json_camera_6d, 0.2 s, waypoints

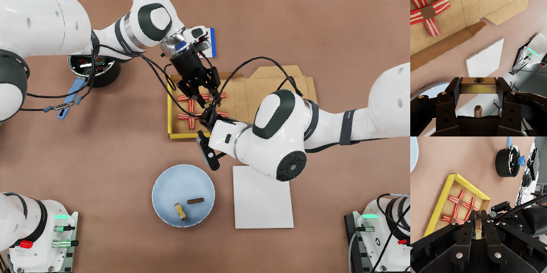R -3 -47 896, -48 -30 82, -35 -79 -50, 12. L 17 -104 957, 50 77 39, 78 -20 -60, 52. Camera 1032, -1 -36 -93
{"right": {"position": [-0.003, -0.047, 0.896], "rotation": [-0.803, 0.527, -0.278, -0.350, -0.795, -0.496], "gripper": 0.012}, "left": {"position": [0.017, -0.104, 0.957], "rotation": [0.383, -0.603, 0.700, 0.778, -0.198, -0.596], "gripper": 0.052}}

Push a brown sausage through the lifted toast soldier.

{"right": {"position": [-0.003, -0.047, 0.898], "rotation": [-0.804, 0.527, -0.276, -0.351, -0.794, -0.495], "gripper": 0.000}, "left": {"position": [0.017, -0.104, 0.957], "rotation": [0.383, -0.603, 0.700, 0.778, -0.199, -0.597], "gripper": 0.012}}
